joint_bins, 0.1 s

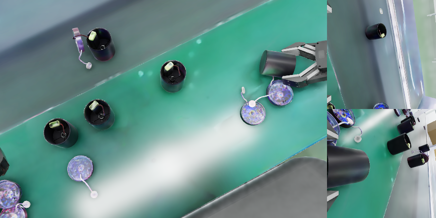R joints 154 -95 -93 -88 -69 -35 41, 285 -359 29, 38 79 -47, 80 -54 -26, 76. L joints 24 19 31 -151 15 69 -29, 364 344 167, 80 -17 -57, -23 -97 -3, 107. Camera 153 33 786, 21 -9 -97, -42 -91 0

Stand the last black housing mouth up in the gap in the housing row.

128 128 128 128 128 128 128 112 128 128 128 128 128 128 128 255
